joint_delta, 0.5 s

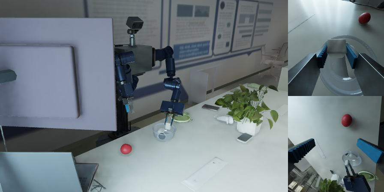R joints 166 -123 109 98 -57 -136 -100, 506 -407 272, 36 -2 -93, -87 36 -35, 92. L joints -120 -113 148 -65 -19 48 6, 573 -125 110, 31 -71 -63, -92 -40 0, 34. Torso joints 556. Base. Camera 1390 -1148 783, -67 65 -34, 70 72 0

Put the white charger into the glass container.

L514500499543498454523483 B500500500
